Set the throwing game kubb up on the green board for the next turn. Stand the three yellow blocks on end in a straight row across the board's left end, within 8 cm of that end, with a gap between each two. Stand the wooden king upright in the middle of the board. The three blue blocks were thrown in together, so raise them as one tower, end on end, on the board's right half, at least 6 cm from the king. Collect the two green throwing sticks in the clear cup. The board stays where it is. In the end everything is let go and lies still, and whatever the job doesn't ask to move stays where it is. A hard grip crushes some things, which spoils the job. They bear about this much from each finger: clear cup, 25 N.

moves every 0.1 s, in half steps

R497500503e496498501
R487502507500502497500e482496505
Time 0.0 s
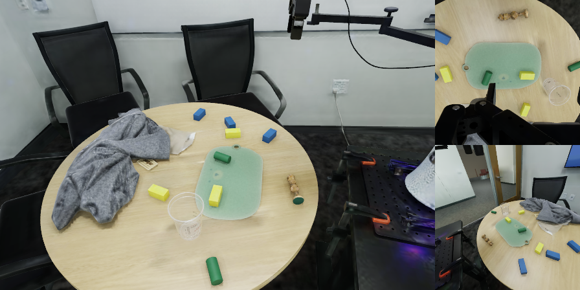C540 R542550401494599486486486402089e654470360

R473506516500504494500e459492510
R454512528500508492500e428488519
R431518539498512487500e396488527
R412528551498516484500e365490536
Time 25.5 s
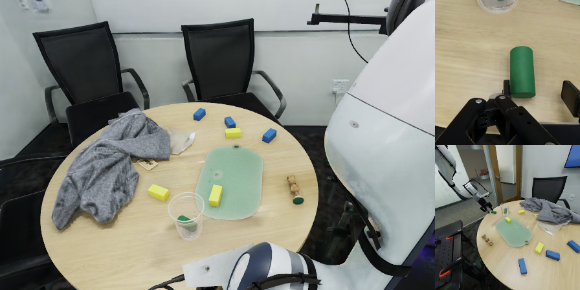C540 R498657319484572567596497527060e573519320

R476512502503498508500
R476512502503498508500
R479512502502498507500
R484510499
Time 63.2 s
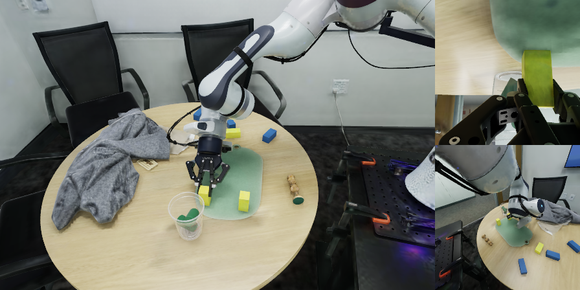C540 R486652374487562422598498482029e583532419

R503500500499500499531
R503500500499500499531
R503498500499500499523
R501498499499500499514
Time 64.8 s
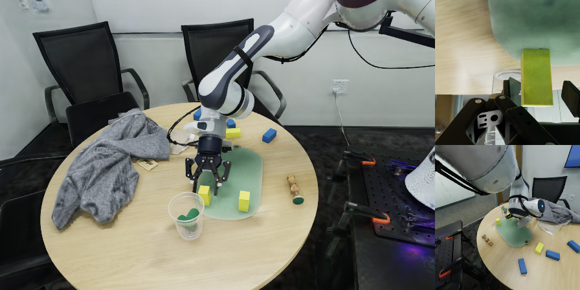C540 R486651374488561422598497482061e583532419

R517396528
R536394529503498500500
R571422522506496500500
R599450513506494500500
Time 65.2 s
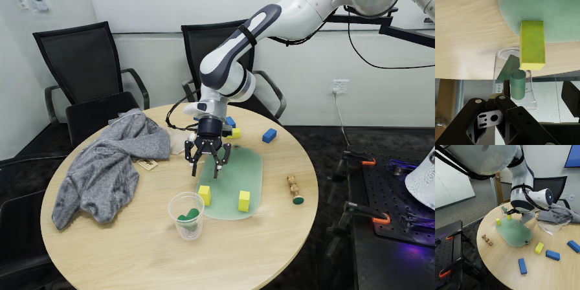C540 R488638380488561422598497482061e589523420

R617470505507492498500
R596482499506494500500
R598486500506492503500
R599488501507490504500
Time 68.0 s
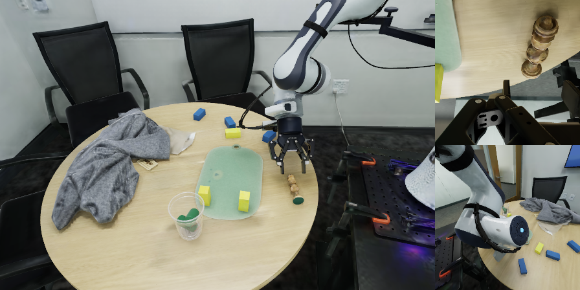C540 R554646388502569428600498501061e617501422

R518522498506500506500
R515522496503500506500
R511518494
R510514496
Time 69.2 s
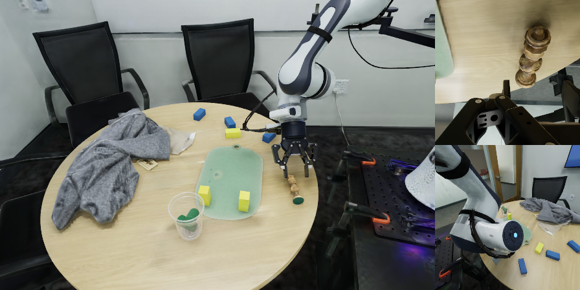C540 R556649388501571429600500501061e618503424

hold
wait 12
R498520490e495518511
R498560473e479550527
R498582465e471568536
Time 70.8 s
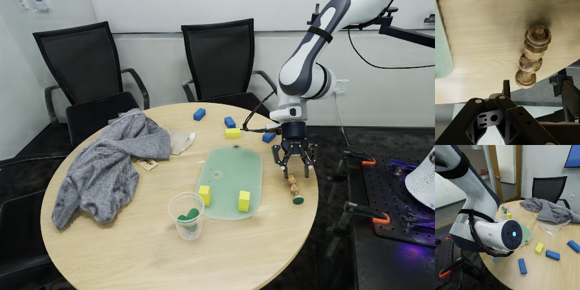C540 R557651387501571430600500502061e618503424

R497576469e472564534
R497558477
R494538492
R493526504
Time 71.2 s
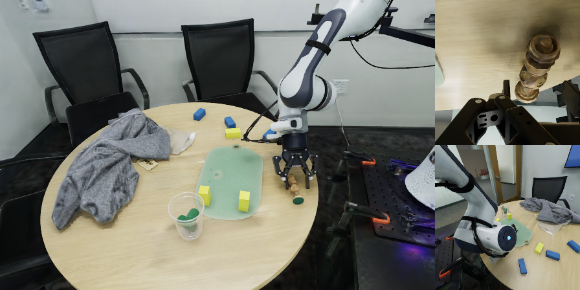C540 R557656382501570429600501502061e615508427

R494522509
R494522509
R494520506
R494516500
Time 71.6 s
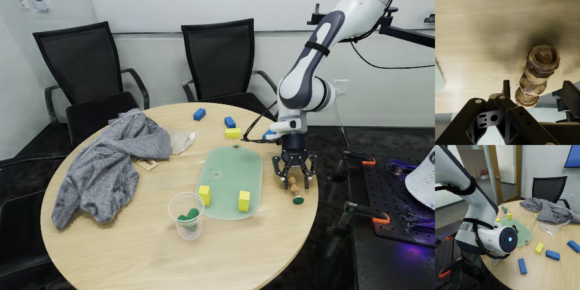C540 R557658383501571430600501502061e615509427

R494510497
R497504497
hold
hold
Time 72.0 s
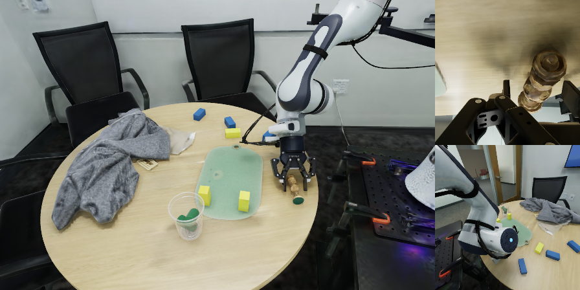C540 R556660383501571429600500501061e614511428

R503496503
R503496503
R503496503
R503496503
R503496503
R503496503
R503496503
R501496501500502500460
R503496500500502500460
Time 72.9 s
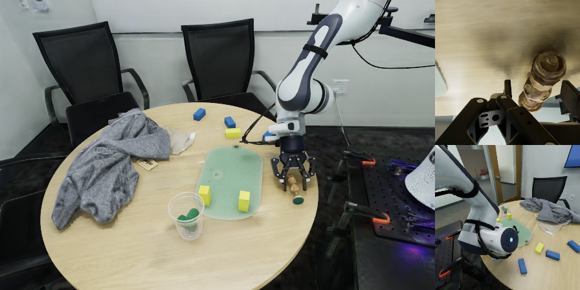C540 R556660383501571429600500501053e614511428

R503498500500502500460
R503498497499502501460
R503498497499500501463
R503498497499500501471
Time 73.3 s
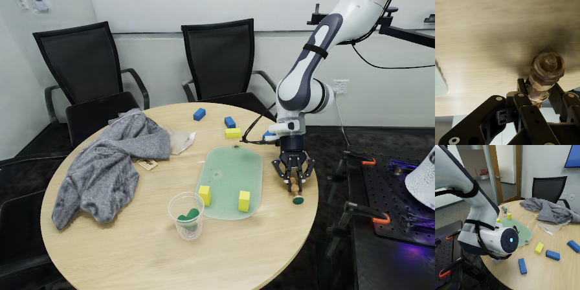C540 R556659384501571430600500501030e615510428

R500458497504502501471
R497420497510504501471
R475400503521508501490
R459394510533512498490
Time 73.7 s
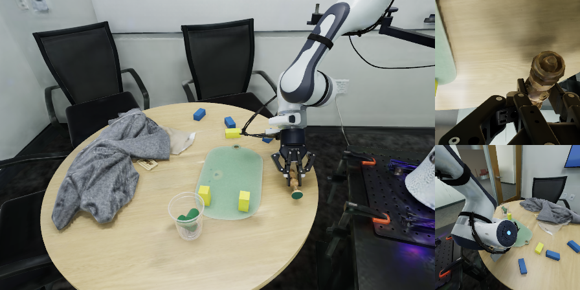C540 R553652384498574433600501498030e617504424

R454416513545516497490
R453436511551516494490
R456454511554518494490
R453464511555518492490
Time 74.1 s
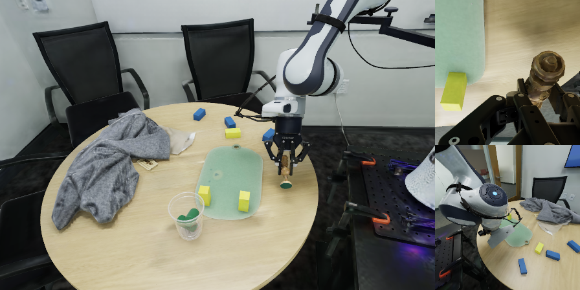C540 R546643387494588452599501490030e614490410

R449470512555518492490
R449474515556520491490
R448476519556518491490
R447476521556518491490
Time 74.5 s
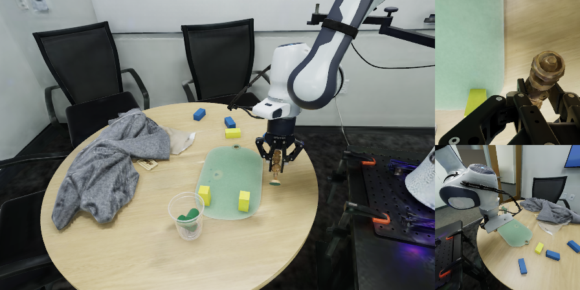C540 R539641389496597478598499480030e605483393

R444478521555518489490
R439478519554520491490
R432482521552520489490
R431486519551520488490
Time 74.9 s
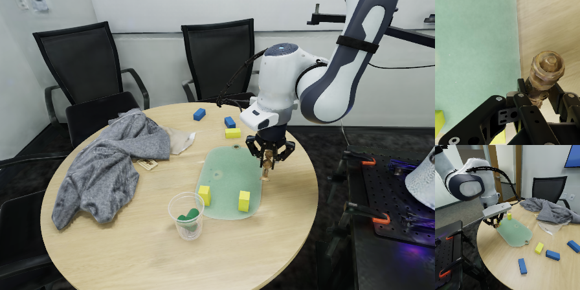C540 R534638391500600502596500473030e599481379

R432490524551520485490
R431494528551522482490
R428502528552522481490
R425508528552520478490
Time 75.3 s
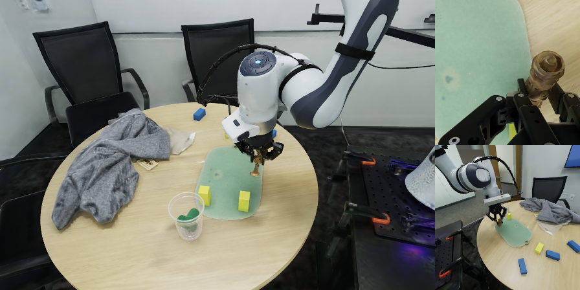C540 R527635393509596525593500463030e594482369

R423514528553520477490
R420518528553520477490
R414520528553518477490
R411524528552518475490
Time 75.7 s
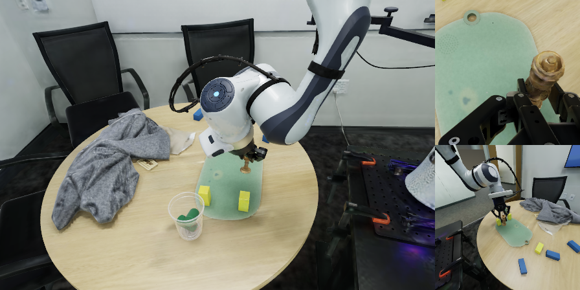C540 R518634396526584548588500453030e582491362

R413532527551518474490
R413538524551518474490
R432554515535512481490
R449562506522506488490
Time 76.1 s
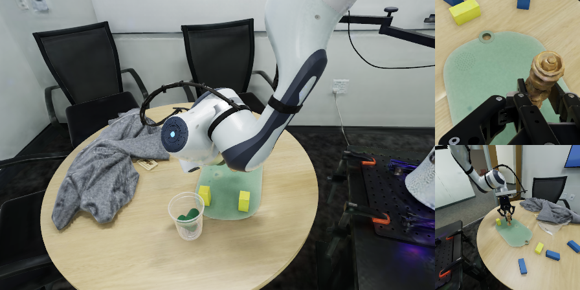C540 R510637399538570560585500447030e570504357

R467562502514504494490
R479548502510504496490
R482536499508502497490
R483528495507502498490
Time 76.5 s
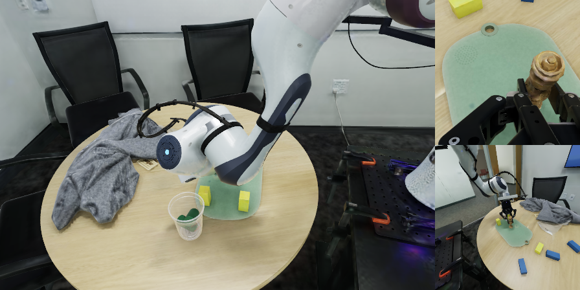C540 R508644400539568562584500446030e565512357

R486526492
R489526492
R489528492
R489526492
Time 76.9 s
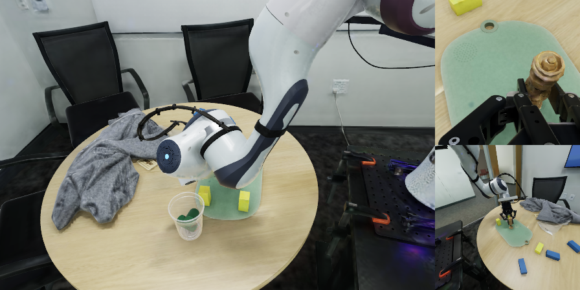C540 R508646401540567562584500446030e564514357

R489520492
R489516492
R487512490
R487512490
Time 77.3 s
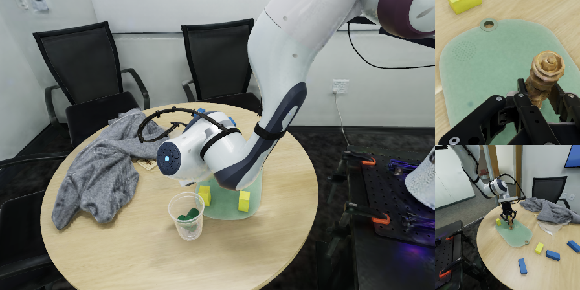C540 R508647401540567562584500446030e564515356

R487512490
R490510493
R496508496
R499504499
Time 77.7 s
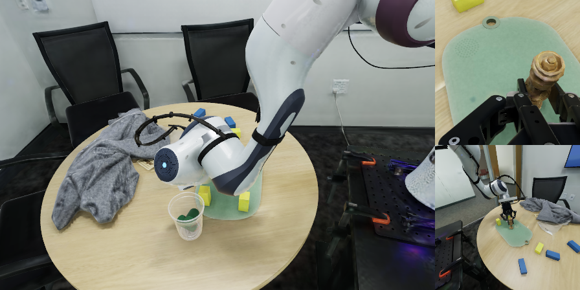C540 R507648400540566564584501446030e563517355

R499504499
R500504500
R500504500
R501504499
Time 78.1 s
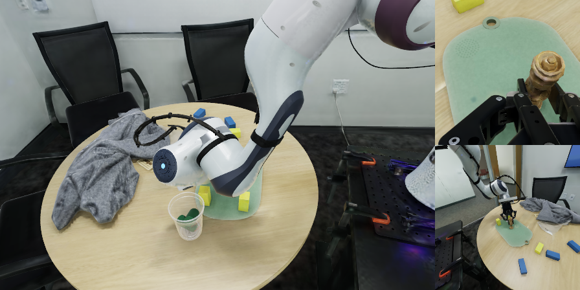C540 R506648400540565564584501446030e562518355

R501504499
R501504499
R501504499
R501504499
R501504499
R501504499497500500531
R501504499497500500531
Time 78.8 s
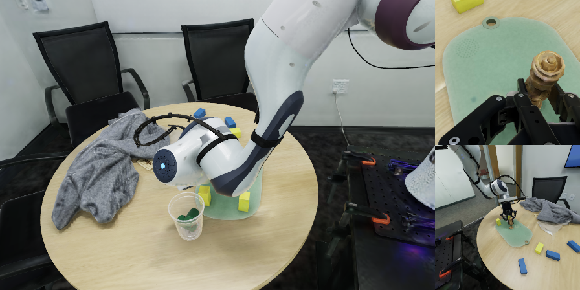C540 R506649399540566564584501445034e562518355

R501504499497500500531
R500500503499498499522
R499494504500498500513
R497490503
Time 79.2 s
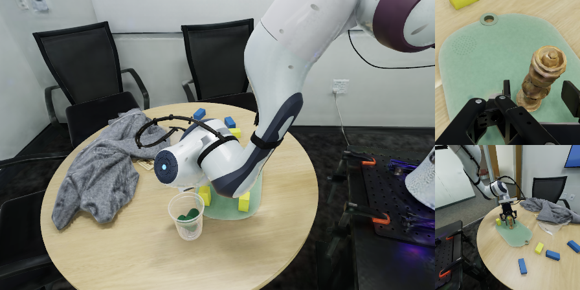C540 R507650399541566563584501445060e562518355

R497490503
R499490501
R499490501
R499490501
R499492501
R501494501
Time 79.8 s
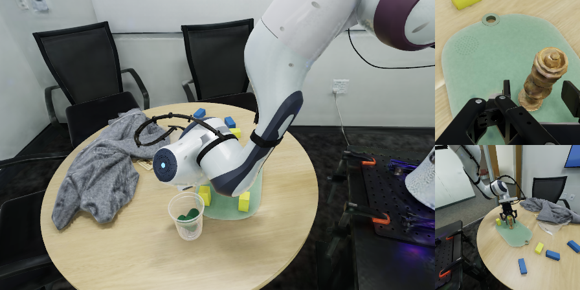C540 R506649399540566563584501446060e562518355

R504496501
R504498501
R506500500
R496456485
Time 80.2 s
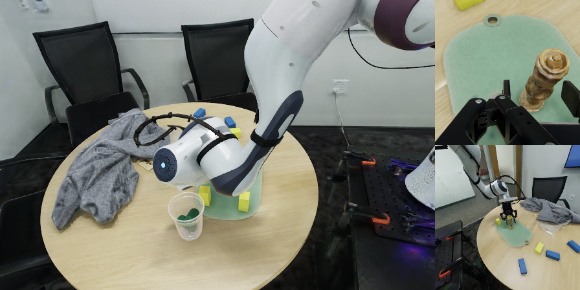C540 R506649400540566564584501446060e562518355

R485414469
R484384462
R485372461
R511404494499504499500
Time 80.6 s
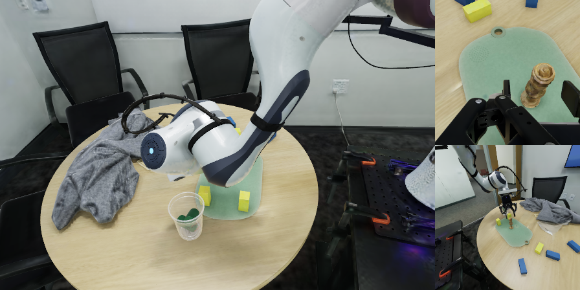C540 R502636397539566564585502447060e566511354

R541442526
R556476543497506497500
R566498561497506497500
R563506570
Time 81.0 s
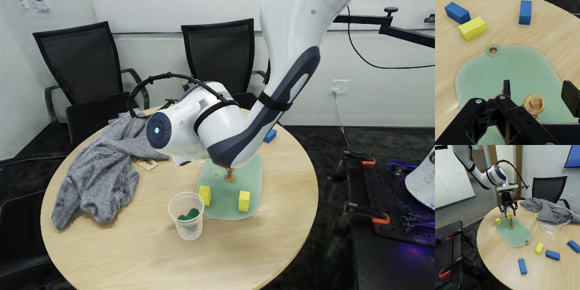C540 R507629401541566563583501445060e570504357

R562508577496504501500
R546504556
R545504555
R546504556496502504500
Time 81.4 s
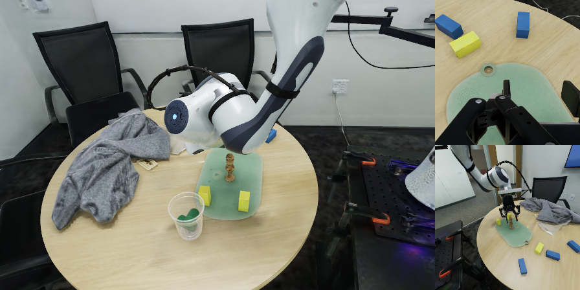C540 R516630413543567561582500443060e572501362

R552508564497502506500
R542508552
R543510556497504503500
R543512559497504503500
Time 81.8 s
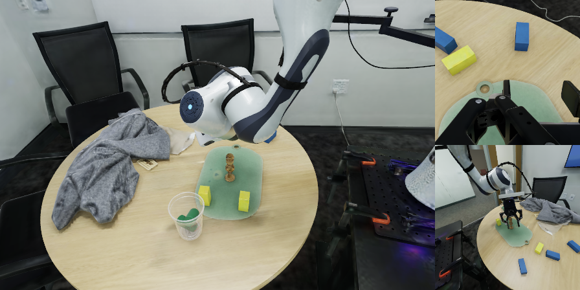C540 R522631421543567560581500442060e574499365

R549516567496504504500
R538514553
R540518556
R539520557499502504500
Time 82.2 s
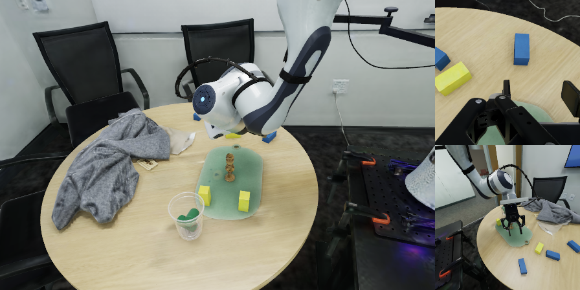C540 R530634431544569558580499440060e575498370

R545526566499504504500
R533520552
R533530552499504504500
R528538549
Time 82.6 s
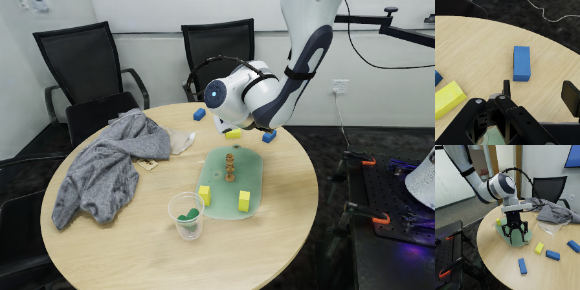C540 R536637438545569556579499438060e576498373

R526544548499502504500
R525546546
R516540538
R507538530
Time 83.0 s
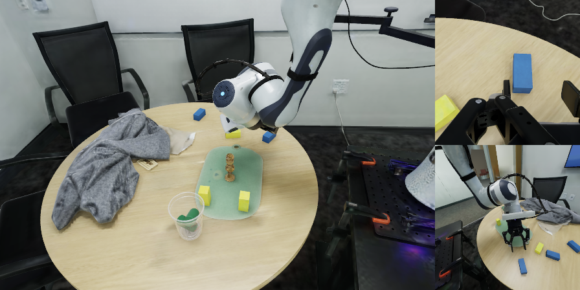C540 R541642444545571555579499438060e575500376

R502536521
R497534517503502503500
R495532517
R493532518504504504500
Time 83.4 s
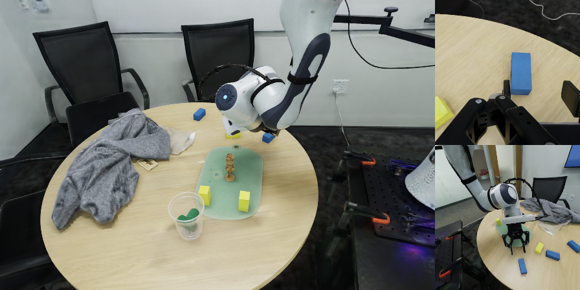C540 R543645445545571554579497438060e574501377

R490530521504504504500
R490530524504504504500
R489528523504504504500
R488524521506504506500
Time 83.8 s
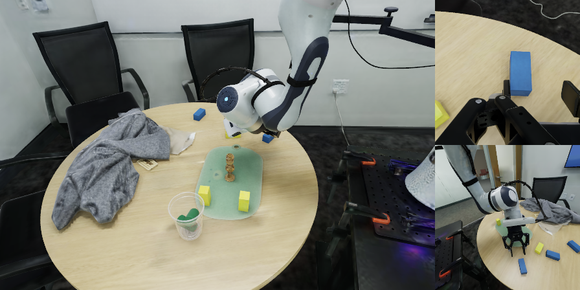C540 R544647445545571554578497438060e573503378

R485518519506504506500
R483514517506504506500
R483512517506504506500
R485512516506504506500
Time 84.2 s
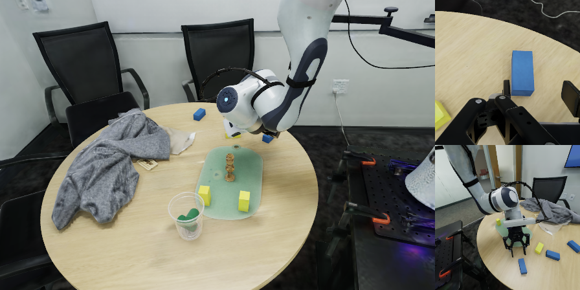C540 R543648446545571554578498438060e573504378

R487512516504502504500
R493510510
R494506506
hold
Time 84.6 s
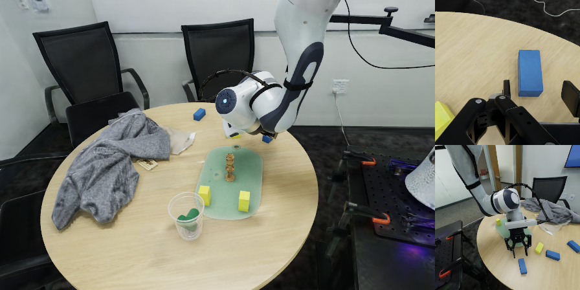C540 R542650448544571554577500437060e571506379

hold
R500496497
R501496496
R503496497
R503496497
R503496497
R503496497
R503496497
R504496499
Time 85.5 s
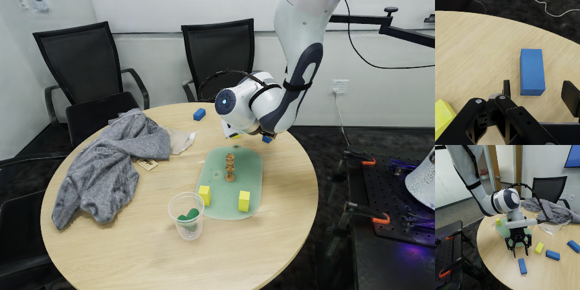C540 R541650448544571555578500437060e571506378

R504496499
R513516510e494510506
R529550528e482536519
R536570538e476550524
R530564532e478546523
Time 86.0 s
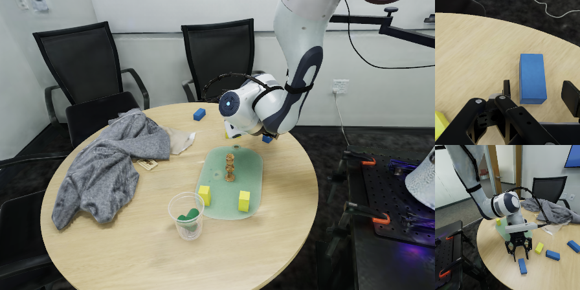C540 R545654451544571555578500437060e570508379

R516550521
R500528511
R489514509
R487510507
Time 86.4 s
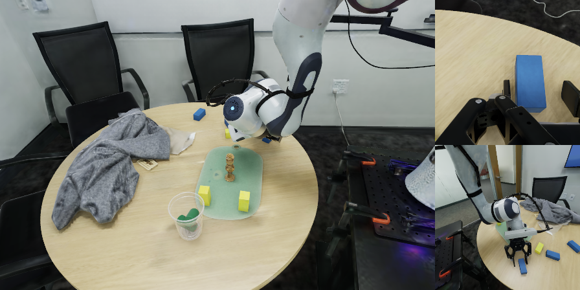C540 R547657452545571555578500437060e569511380

R487510507
R492512506
R496512504
R499510501
